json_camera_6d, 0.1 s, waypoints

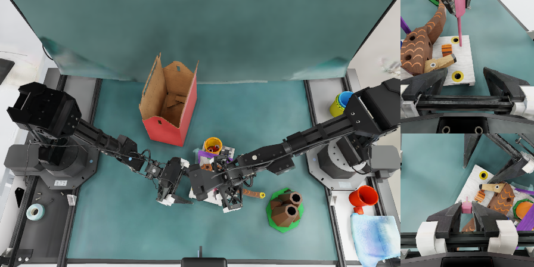R 47 170 792, -30 46 83, -24 -88 40, 15. L -24 190 872, 81 49 32, -36 85 -38, 63. Camera 906, -1 -42 -91
{"right": {"position": [0.047, 0.170, 0.792], "rotation": [-0.921, 0.083, -0.381, -0.245, -0.884, 0.398], "gripper": 0.015}, "left": {"position": [-0.024, 0.190, 0.872], "rotation": [0.463, -0.192, -0.865, -0.363, 0.849, -0.383], "gripper": 0.063}}

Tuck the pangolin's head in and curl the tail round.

{"right": {"position": [0.051, 0.174, 0.799], "rotation": [-0.929, 0.098, -0.356, -0.244, -0.886, 0.393], "gripper": 0.000}, "left": {"position": [-0.022, 0.192, 0.882], "rotation": [0.468, -0.201, -0.861, -0.342, 0.857, -0.386], "gripper": 0.065}}
